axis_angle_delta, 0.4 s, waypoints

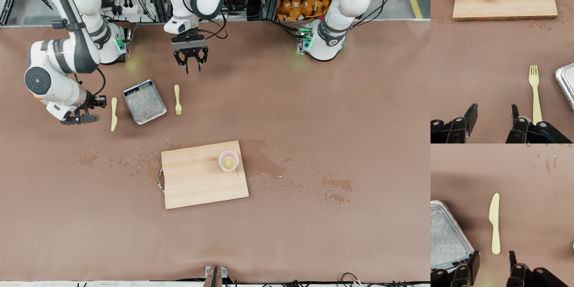R 369 -464 148, -31 -3 -95, 13 -99 -1, 38. L 211 -85 150, 45 6 -89, 13 -99 0, 44. Camera 861 26 1043, -34 -2 -94, 0 100 -2

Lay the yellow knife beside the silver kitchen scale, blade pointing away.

done
